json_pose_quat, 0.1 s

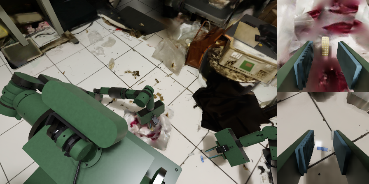R 336 -356 139, -43 37 -82, 66 76 0, 28. L 322 -23 89, -12 -23 -97, -92 39 2, 34. Camera 8 -137 974, 43 30 -85, 57 -82 0
{"right": {"position": [0.336, -0.356, 0.139], "rotation": [0.282, -0.334, -0.894, -0.103], "gripper": 0.028}, "left": {"position": [0.322, -0.023, 0.089], "rotation": [0.114, 0.546, -0.827, 0.066], "gripper": 0.034}}

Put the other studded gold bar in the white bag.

{"left": {"position": [0.320, -0.023, 0.085], "rotation": [0.116, 0.547, -0.827, 0.061]}}
